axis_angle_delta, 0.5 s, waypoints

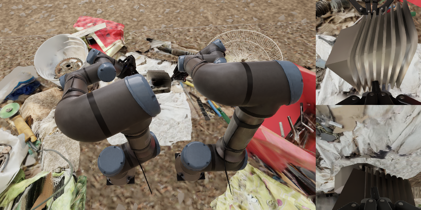R 452 -117 148, -13 76 -63, -99 -10 8, 0. L 435 36 158, 1 -69 -72, -99 -10 8, 0. Camera -188 -23 984, 50 -1 -87, -6 -100 -2

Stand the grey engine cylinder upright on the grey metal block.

right position: 0.9 3.8 1.9; rotation: -0.13 0.90 0.42 15.6
left position: -0.5 2.7 1.7; rotation: -0.21 0.88 0.42 15.3; gripper: 0.0
